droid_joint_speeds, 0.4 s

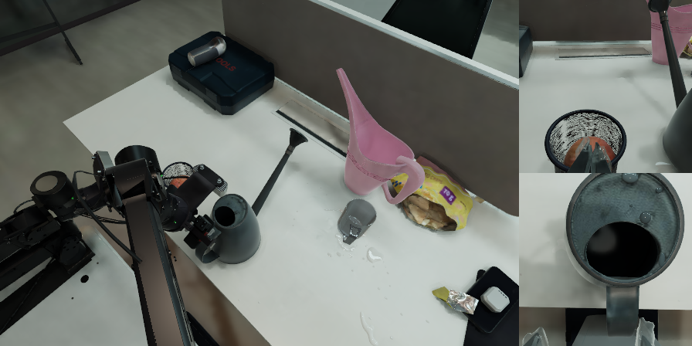R joints 66 118 126 -88 21 65, 234 55 197, 36 -1 -93, -1 -100 0, 53. L joints -3 1 4 -8 13 0, 237 253 157, 96 -26 -13, -26 -96 4, 0. Camera 134 -194 732, 43 36 -83, 66 -75 1

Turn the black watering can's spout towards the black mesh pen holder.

[0.00, 0.00, -0.01, 0.00, 0.00, 0.00, 0.38, 0.00, 0.00, 0.00, 0.00, 0.00, 0.00, 1.00]
